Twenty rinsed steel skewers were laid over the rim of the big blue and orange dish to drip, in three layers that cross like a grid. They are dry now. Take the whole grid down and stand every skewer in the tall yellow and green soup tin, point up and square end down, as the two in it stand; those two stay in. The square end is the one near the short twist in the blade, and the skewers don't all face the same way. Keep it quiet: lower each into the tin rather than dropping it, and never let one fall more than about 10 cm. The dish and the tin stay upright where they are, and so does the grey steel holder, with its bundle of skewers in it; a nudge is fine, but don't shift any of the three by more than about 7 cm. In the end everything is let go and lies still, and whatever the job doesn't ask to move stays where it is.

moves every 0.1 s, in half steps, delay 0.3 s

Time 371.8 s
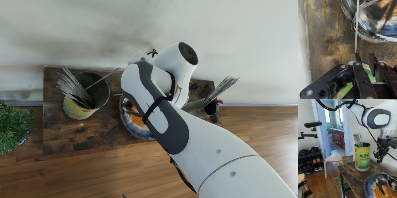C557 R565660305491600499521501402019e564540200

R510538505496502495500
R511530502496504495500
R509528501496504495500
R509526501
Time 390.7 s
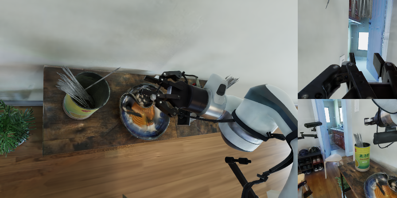C557 R553596290404519519481501402035e580527180

R501496485
R499498490
R496500495
R496504495
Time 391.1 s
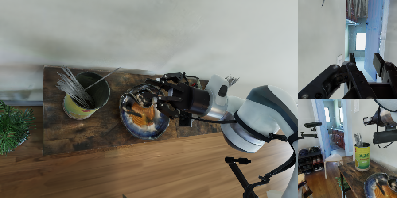C557 R554595288403520517483500401035e580527179

R497504497
R497504499
hold
hold
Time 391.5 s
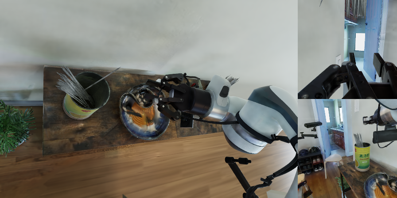C557 R554595287403520516483500401035e580526178

hold
hold
hold
hold
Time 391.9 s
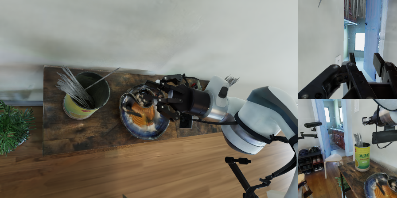C557 R553595287403520516484500401035e580526178

hold
hold
hold
hold
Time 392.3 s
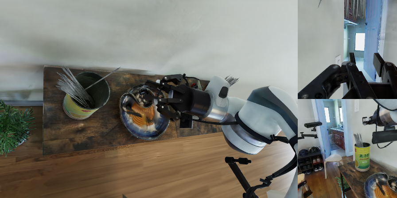C557 R553595287403520516484500401035e580526178

hold
hold
hold
hold
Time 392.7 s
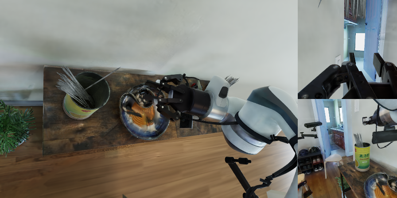C557 R553595287403520516484500401035e580526178

done
